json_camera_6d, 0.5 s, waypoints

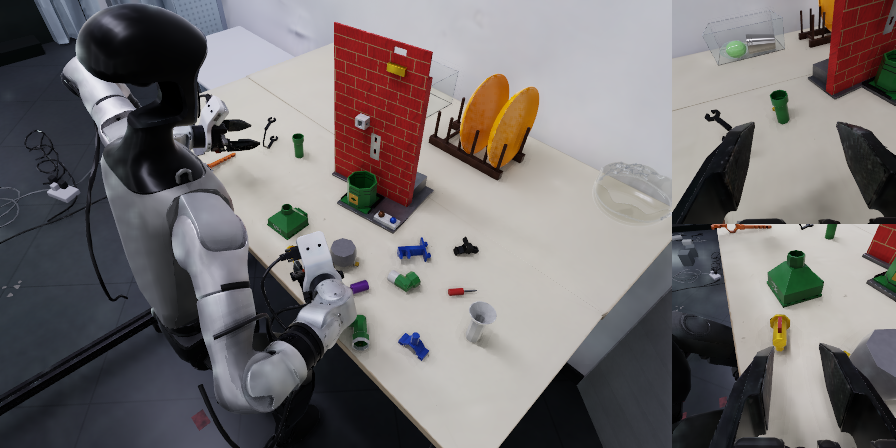R -57 69 820, -32 -34 89, 93 -27 24, 31. L -192 -204 983, 85 -15 50, 44 73 -52, 60. Camera 683, 0 -70 -72
{"right": {"position": [-0.057, 0.069, 0.820], "rotation": [-0.162, -0.901, -0.401, 0.933, -0.273, 0.235], "gripper": 0.031}, "left": {"position": [-0.192, -0.204, 0.983], "rotation": [0.288, -0.664, -0.690, 0.437, 0.732, -0.522], "gripper": 0.060}}

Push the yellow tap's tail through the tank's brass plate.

{"right": {"position": [-0.080, 0.068, 0.862], "rotation": [-0.151, -0.908, -0.392, 0.926, -0.268, 0.264], "gripper": 0.031}, "left": {"position": [-0.192, -0.204, 0.983], "rotation": [0.287, -0.663, -0.691, 0.436, 0.733, -0.522], "gripper": 0.060}}
